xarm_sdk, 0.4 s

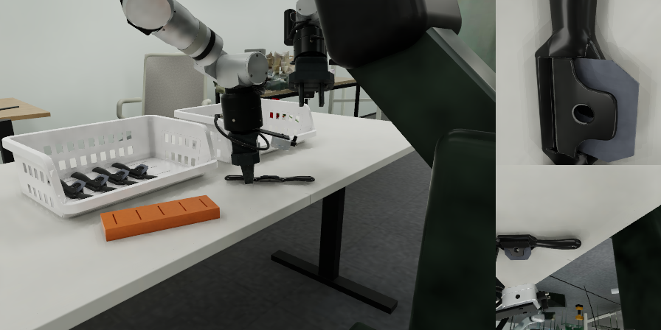R 166 -173 173, -38 44 -81, -76 -65 0, 37. L 198 23 17, -8 -7 -99, -65 76 0, 21. Camera -387 640 307, 66 -69 -30, -73 -69 0
right.set_servo_cartesian([165.6, -173.4, 173.2, 179.9, 35.5, -49.3])
right.set_gripper_position(355)
left.set_servo_cartesian([198.3, 23.4, 16.7, -179.9, -6.0, -139.1])
left.set_gripper_position(199)

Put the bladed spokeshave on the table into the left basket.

right.set_gripper_position(358)
left.set_servo_cartesian([198.3, 32.8, 60.5, -180.0, -6.0, -135.4])
left.set_gripper_position(0)
